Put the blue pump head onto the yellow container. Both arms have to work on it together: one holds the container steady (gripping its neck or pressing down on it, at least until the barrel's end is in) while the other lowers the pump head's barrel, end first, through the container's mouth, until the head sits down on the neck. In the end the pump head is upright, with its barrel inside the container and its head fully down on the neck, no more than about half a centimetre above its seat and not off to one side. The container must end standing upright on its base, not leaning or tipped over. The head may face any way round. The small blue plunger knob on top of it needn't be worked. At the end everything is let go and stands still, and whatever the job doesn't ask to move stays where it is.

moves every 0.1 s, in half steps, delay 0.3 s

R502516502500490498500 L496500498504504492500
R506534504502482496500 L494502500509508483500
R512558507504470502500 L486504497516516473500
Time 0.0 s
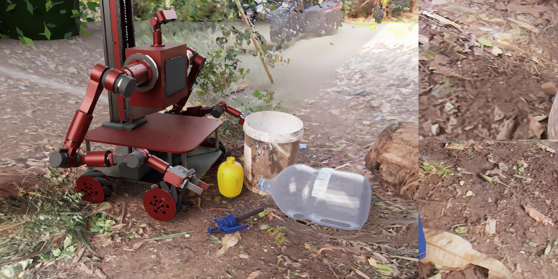C519 R494678602587537467477471407092e351658632 L584677797587539470467501405092e447670846

R521572513508460506500 L479504491520522463500
R529566512509462512492 L473508490522526461500
R537556512509466517492 L471506490522528459500
R547548521508470528500 L469504488520530459494
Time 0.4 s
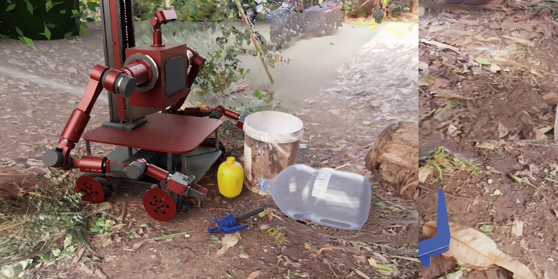C519 R496687606592538486495475403092e351652613 L582676795590526464460514410092e443668849

R556544525506474534500 L467504484520530459494
R558540535500478536500 L463506482522532461500
R559538543496484538500 L461504480520532461500
R551536551488490537500 L459504476520534461500
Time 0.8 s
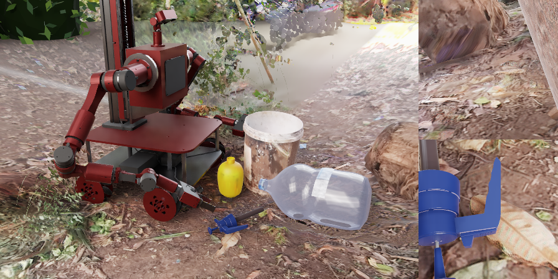C519 R503701611583554512523485404085e368643581 L576677791585504447450541424087e439665854

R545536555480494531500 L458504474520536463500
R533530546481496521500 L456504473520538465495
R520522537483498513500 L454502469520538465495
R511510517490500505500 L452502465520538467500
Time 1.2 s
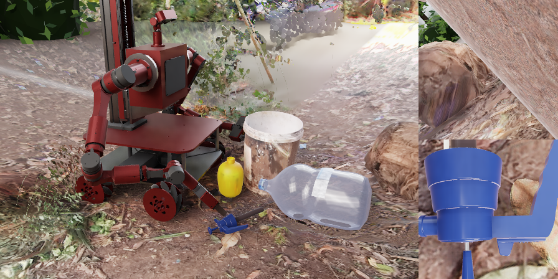C519 R512711621562577515537488408085e393649579 L567678785567491427449567445087e444664861

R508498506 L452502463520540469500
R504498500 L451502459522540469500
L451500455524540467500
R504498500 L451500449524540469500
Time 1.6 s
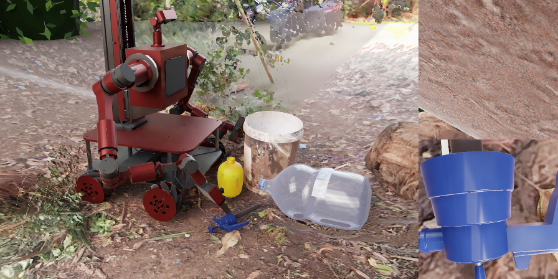C519 R516715627555583508539483410085e405656585 L557679777540489409457585471083e457663871

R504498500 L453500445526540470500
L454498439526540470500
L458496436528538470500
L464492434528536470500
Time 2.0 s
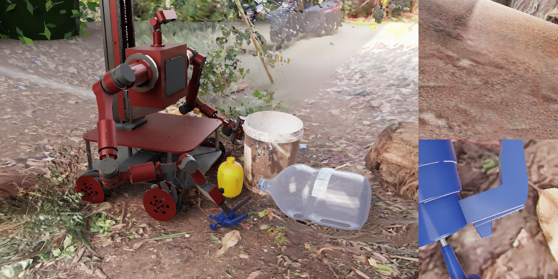C519 R516715627556583508539483410085e405656585 L545679765509501400474597498083e475660879

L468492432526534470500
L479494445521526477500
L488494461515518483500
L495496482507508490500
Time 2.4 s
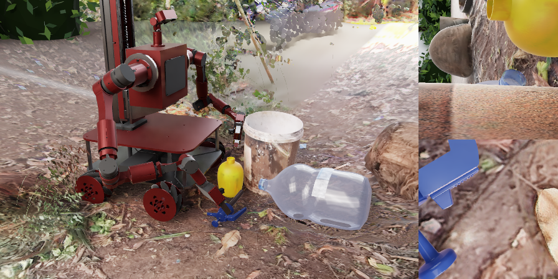C519 R516715627556583508539482410085e405656585 L536679750483523404497597523083e498654882

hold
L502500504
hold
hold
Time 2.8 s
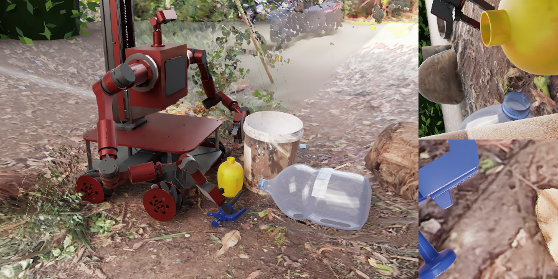C519 R516715627556583508539482410085e405655585 L533677742476533409510594531083e513650878

R499496510500490502500
R497490522498482504500
R498486534498474504500
R497486544498464506500
R495486546496462506500
R495486548496462506500
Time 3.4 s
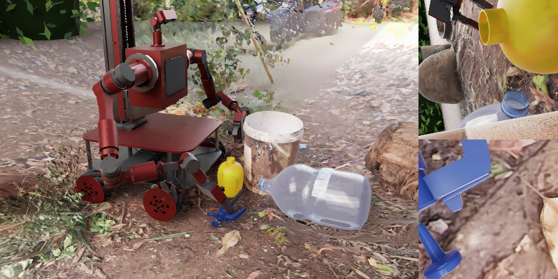C519 R516714630553584513548482414085e407654584 L533677743476533409510594532083e513650879

R495494546498464508500
R497496546498464506500
R496498538498470504500
R498500526498480504500
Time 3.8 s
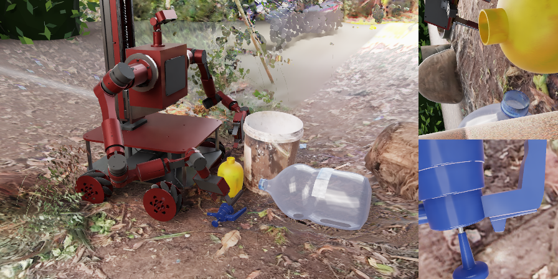C519 R514711640543587525572483433085e415652582 L533677743476533409511594532083e513650879

R499500512500490502500
R500500504
hold
hold
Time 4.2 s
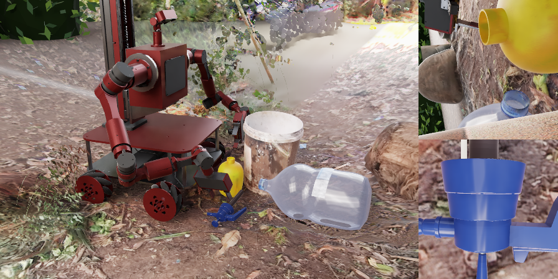C519 R513711647535588531584485448085e421651582 L533677743476533409511594532083e513650879

hold
R500514498504500498500
R500530498508502496500
R502542502510502495500
R506548506510500495500
R509548512506500498500
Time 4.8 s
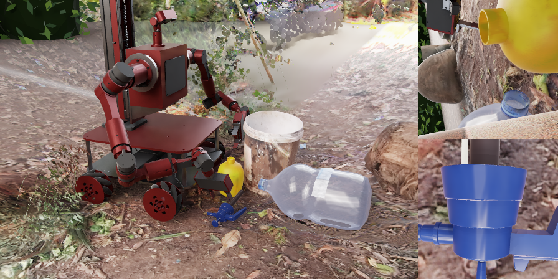C519 R514713648536587534584485449085e421652583 L533677743476533409511594532083e513650879

R513544517
R517540519
R517538519e508522536
R513530515e504520534
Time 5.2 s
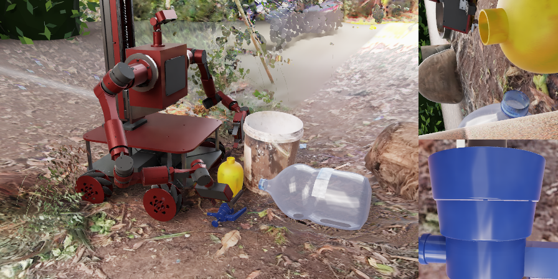C519 R516723649538584538584486448085e417655586 L533677743476533409511594532083e513650879

R509524515
R504512508
hold
hold
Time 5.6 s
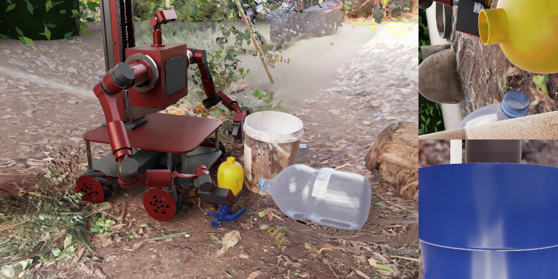C519 R519730652538584538584486448085e419658591 L533677743476533409511594532083e513650879

hold
R500500500502500500460
R500500500502500500460
R500502500500502500460
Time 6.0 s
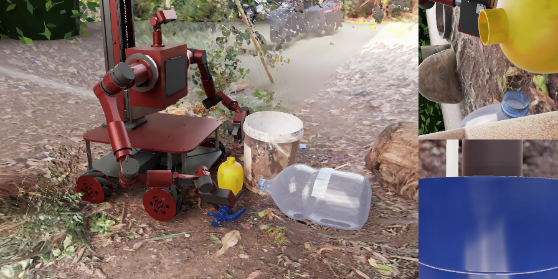C519 R519731653538584538584486447085e420659593 L533677743476533409511594532083e513650879

R500500500500500500460
R500500500500500500460
R500480500504502502490
R500458502506502506490
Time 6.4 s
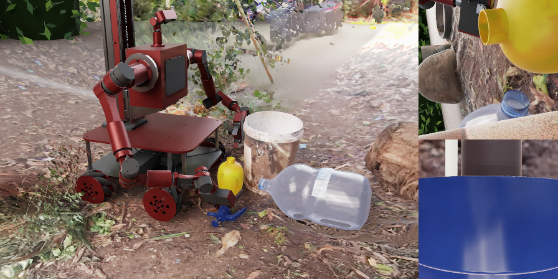C519 R519731653538584539584486447070e420659593 L533677743476533409511594532083e513650879

R502428506517508517490
R505406510528514526490
R507406510532518530490
R505414514532520534490
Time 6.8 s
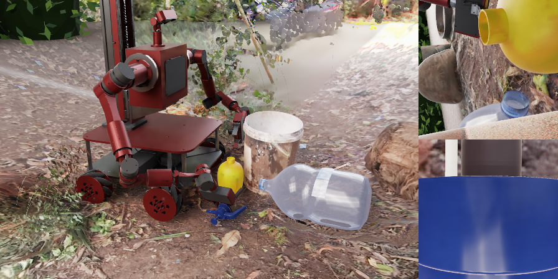C519 R518726653535584542583493445070e421658591 L533677743476533409511594532083e513650879

R505420518532520536490
R507422520532520536490
R507426522530522536490e533500520
R505430524530522536490e529502522
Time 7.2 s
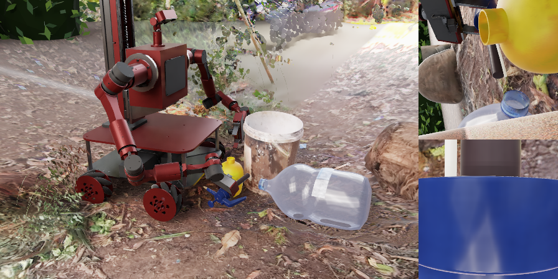C519 R519706656521579557572527436070e429654590 L533677743476533409511594532083e513650879

R506434528528522536490
R506436526526524538490
R506438528526524538490
R506440530526522538490
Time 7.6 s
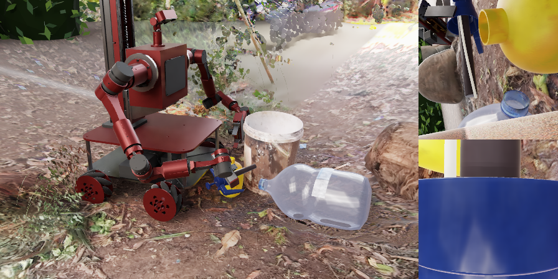C519 R520690661511569572547560435070e436653593 L533677743476533409511594532083e513650879

R504442532524524539490
R504444534522524539490
R506448536522524541490
R506448536520524541490
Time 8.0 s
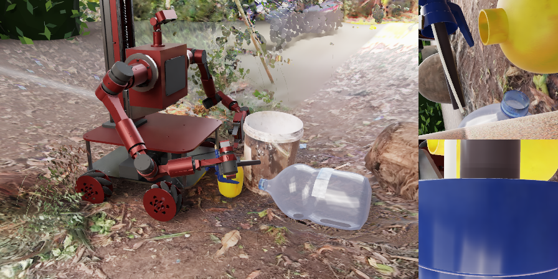C519 R522677667507556583513582444070e441653596 L533677743476533409511594532083e513650879

R504450538518524541490
R504452540518524541490e504514534
R505456544517522543490e506514538
R505458546515522545490
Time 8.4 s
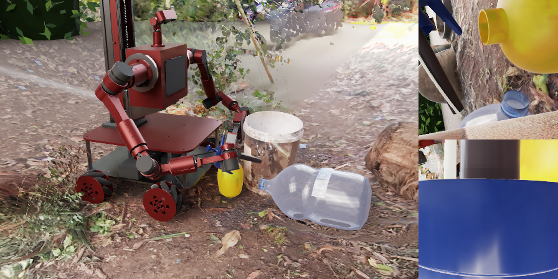C519 R523666674508544589475588459070e443655601 L533677743476533409511594532083e513650879

R507460546513522543490
R507462548511522543490
R505464550511522545490 L493504484502500498500
R505466552509520546490 L490506469504498496500
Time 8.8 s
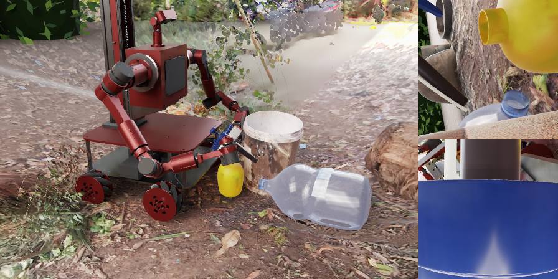C519 R524656684511537592439576477070e444657607 L533677743476533409511594532083e513650878

R505468554507518546490 L488504461504498494491
R505468556507518546490 L485504457504498492491
R505472556505516546490 L487506457504498492493
R503476558503514546490 L488506459502498492494
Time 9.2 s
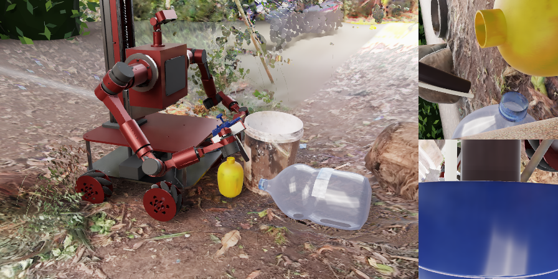C519 R525649695514535593413549495070e447658613 L532679739478536409512593534080e515650876

R503480548500512538490 L490504465502498494494
R502484538500508528490 L490502469504500496495
R504490528501504520490e518496529 L495500482
R503494522501504516490e514498527 L500498496
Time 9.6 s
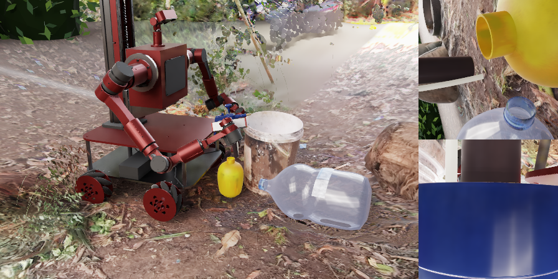C519 R527643706513537592402515508070e453657620 L529680730481539410516592536069e518651871

R501496512501502510490
R498498504
hold
hold
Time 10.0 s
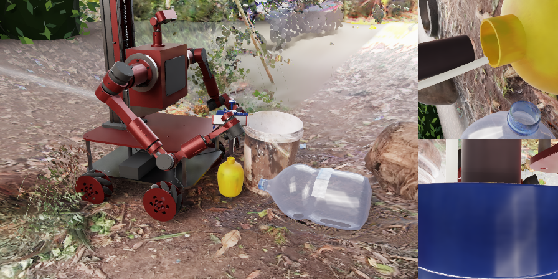C519 R527641712511538592401501512070e456656625 L528680726482540410518591537067e521651868

R502500498 L500510494504496500460
L499520486508492502460
R500502498 L499522480510494501467
R500502496498500498490 L499522476510494501478
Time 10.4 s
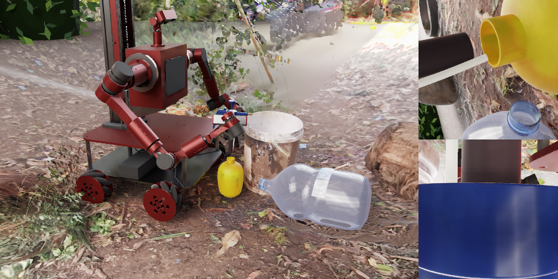C519 R527641712511538592401500512070e457656625 L528681726482541411517591538054e521651868

R502502494 L496520474508494500495e484526467
R502504494498500500490 L496520474506496500500e476530465
R502504494 L497522476
R502504494498500500490 L497524480502498502500
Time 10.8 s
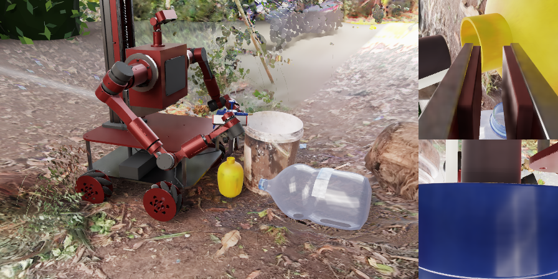C519 R527641712511539592401501512070e457656625 L528685722486547413514588545008e522653863

R502504494 L497524490
R502504494498500500490 L500522498
R500502496 L500516502e484510497
R500502498 L500510502e482510497
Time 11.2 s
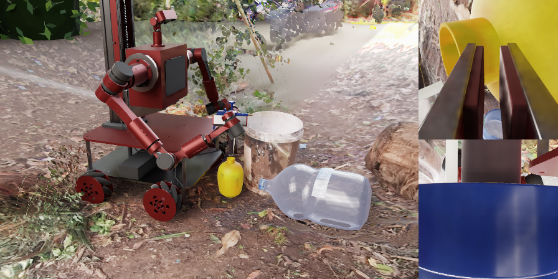C519 R527642711511540591401501511070e457656624 L527690717488549414512587548006e519657858

L500508502
L498506504
L500506502
L500506502
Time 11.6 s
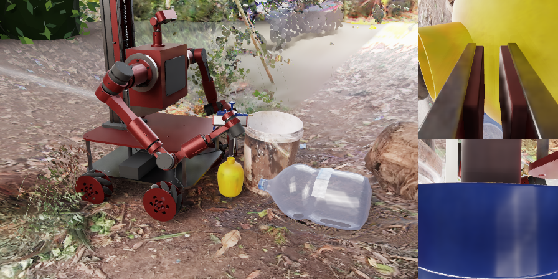C519 R527642710511541591401501511070e457655624 L527693718488549414512587548006e517658857

hold
hold
hold
hold
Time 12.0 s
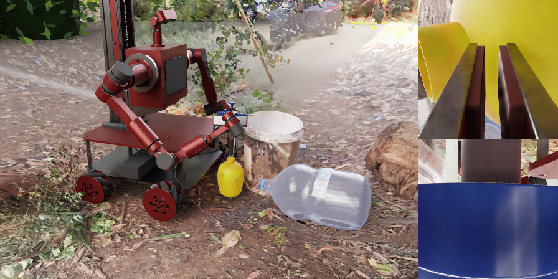C519 R527642710511541591401501511070e457655624 L527693718488549413512587547006e516659857

R500506498
R500514496
R500518498
R500520500
R500520500
R500520500
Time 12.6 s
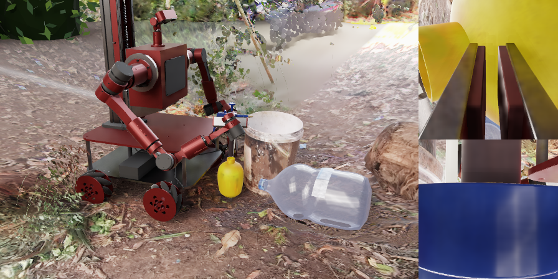C519 R527644710511541591401502511070e456656623 L527693718488549413512587547005e516659857

R500526500
R500534500
R500538500
R500538500
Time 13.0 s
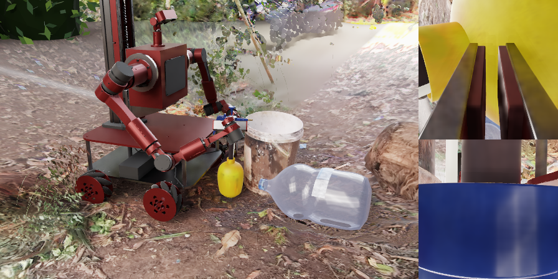C519 R527649710511541591401502511070e454657624 L527693718488549413512587547005e516659857

R500544500 L500484506500502498500
R500552500 L503466510498502498500
R500556502 L506454526492504500540e504486532
R500558502 L509448544486508501540
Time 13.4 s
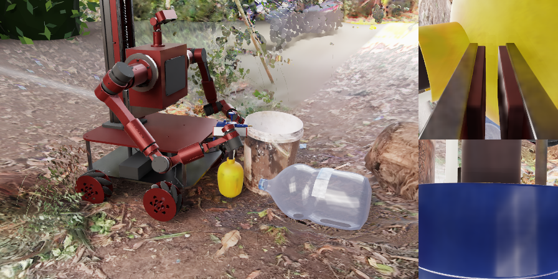C519 R527657710511541591401502511070e451660624 L527693718488549414512587548005e516658858

R500560500498498500490 L511458551486508503540
R498560500498494500490 L513466555488506505540
R498556500500486502490e515496519 L516472561490506507525
R500552502500478502490e535486522 L518476567490506509509
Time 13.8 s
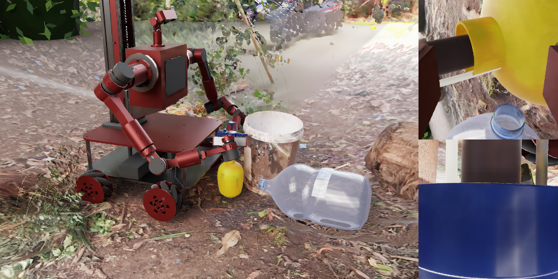C519 R527670710510541591401502510070e448662626 L528684725484543411515590541056e517655865

R502536504500486502490 L517484557493504510500
R500526502 L513490545495502510500
R498514500 L507496524
L500500504
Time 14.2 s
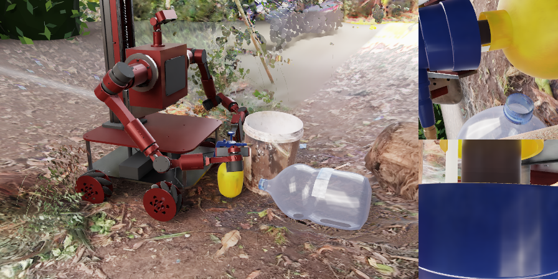C519 R527682709500542591400501500070e450661628 L532678738477535409513594533091e513652875

hold
hold
hold
R500506500
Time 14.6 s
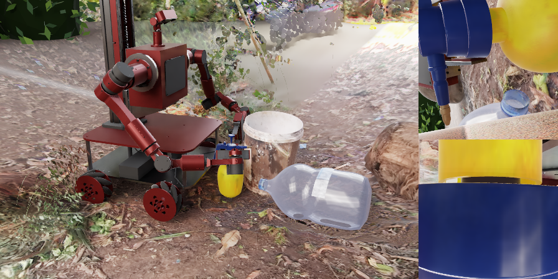C519 R527685709499542591400500499070e451661629 L534677743476533409510594531091e511651878

R500512498
R502514498
R500514498
R500514500
R500514500
R500514500
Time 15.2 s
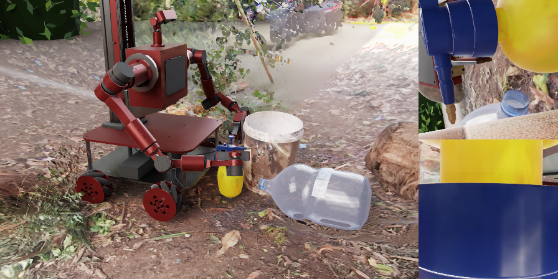C519 R527687709499542591400501499070e451661629 L534677743476533409510594531091e511651878

R500514500
R500514500
R500514500
R500508500
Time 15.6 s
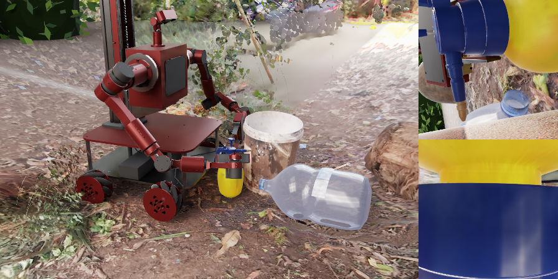C519 R527690709499542591400501499070e451661630 L534677743476533409510594531091e511651878

hold
hold
hold
R500500500500500500514
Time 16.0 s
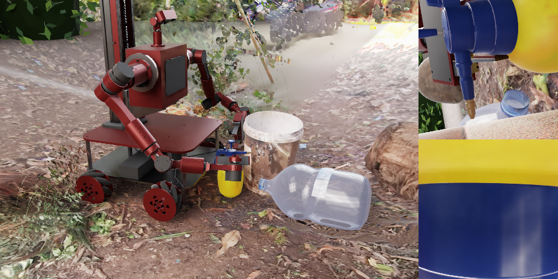C519 R527692709499542591400500499070e450661630 L534677743476533409510594531091e511651878

R500500500500500500513
R500500500500500500506
hold
hold
hold
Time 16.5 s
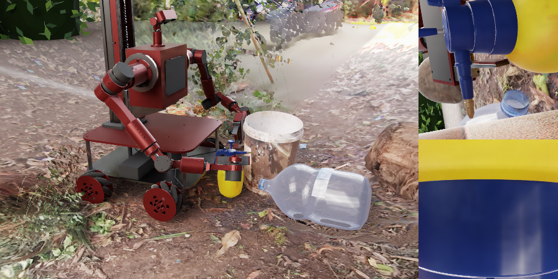C519 R527692709499542591400500499085e450661630 L534677743476533409510594531091e511651878

R501488482498500500500
R500478466494500498500
R501468446482500499500
R502462434470500500500
R503470446472498498500
R502480464478498497500
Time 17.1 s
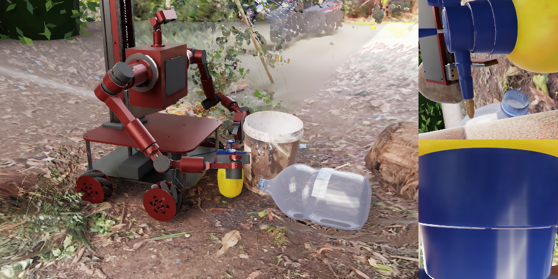C519 R527689705499545589400500499084e451660627 L534677743476533409510594531091e511651878

R501490482488500499500
R502498496
hold
hold
